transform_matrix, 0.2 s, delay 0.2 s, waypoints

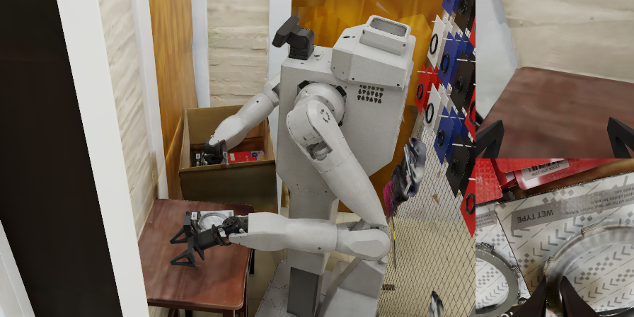R 464 -86 -104, -1 0 -100, -20 98 0, 13. L 339 494 89, 82 44 -36, 48 -88 0, 89. Camera -284 1474 1233, 31 -76 -56, -93 -38 0
right matrix: -0.979 -0.203 -0.007 0.464 -0.203 0.979 0.001 -0.086 0.007 0.002 -1.000 -0.104; gripper: 0.013
left matrix: 0.323 0.476 0.818 0.339 0.170 -0.880 0.444 0.494 0.931 -0.004 -0.365 0.089; gripper: 0.089

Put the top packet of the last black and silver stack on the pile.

right matrix: -0.981 -0.196 -0.006 0.464 -0.196 0.981 0.001 -0.103 0.006 0.002 -1.000 -0.094; gripper: 0.000
left matrix: 0.319 0.472 0.822 0.339 0.170 -0.882 0.440 0.495 0.932 -0.001 -0.362 0.089
